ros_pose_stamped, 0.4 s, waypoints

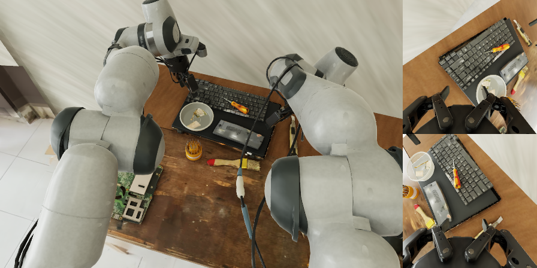R 706 -106 67, 1 30 -95, 77 -62 -18, 89. L 759 219 67, -11 -31 -94, -66 -69 30, 88. Camera 71 -8 941, 51 13 -85, 26 -97 0
right_pose: {position: {x: 0.7060, y: -0.1063, z: 0.0672}, orientation: {x: -0.896, y: -0.417, z: -0.070, w: 0.136}}
right_gripper: {position: 0.0889}
left_pose: {position: {x: 0.7590, y: 0.2193, z: 0.0673}, orientation: {x: 0.919, y: -0.358, z: 0.006, w: 0.167}}
left_gripper: {position: 0.0883}

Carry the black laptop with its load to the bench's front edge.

right_pose: {position: {x: 0.7039, y: -0.0965, z: 0.0669}, orientation: {x: -0.948, y: -0.276, z: -0.039, w: 0.157}}
right_gripper: {position: 0.0887}
left_pose: {position: {x: 0.7514, y: 0.2339, z: 0.0672}, orientation: {x: 0.856, y: -0.497, z: 0.029, w: 0.139}}
left_gripper: {position: 0.0882}
